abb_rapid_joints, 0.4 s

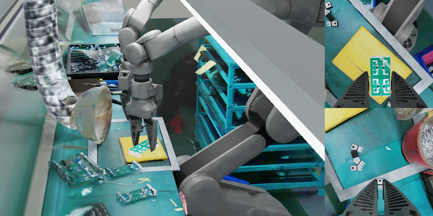R joints 18 -37 -127 -85 73 -58 27, 524 -243 15, 0 0 -100, 84 -55 0, 14. L joints -12 13 127 -61 -19 -14 -63, 565 68 36, -2 -1 -100, -58 81 1, 63. Camera 1037 1665 815, -30 -88 -36, -95 32 0
T_ROB_R: MoveAbsJ [17.7,-37.2,-127.2,-84.7,72.8,-58.0,27.1], vmax, fine, tool0;
T_ROB_R: g_MoveTo 13.9;
T_ROB_L: MoveAbsJ [-12.5,13.2,126.8,-60.6,-19.4,-14.3,-63.5], vmax, fine, tool0;
T_ROB_L: g_MoveTo 62.6;

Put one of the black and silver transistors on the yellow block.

T_ROB_R: MoveAbsJ [21.9,-37.8,-127.4,-86.8,72.8,-60.2,29.4], vmax, fine, tool0;
T_ROB_R: g_MoveTo 11.4;
T_ROB_L: MoveAbsJ [-17.5,14.1,127.9,-63.8,-22.9,-14.1,-65.4], vmax, fine, tool0;
T_ROB_L: g_MoveTo 64.0;
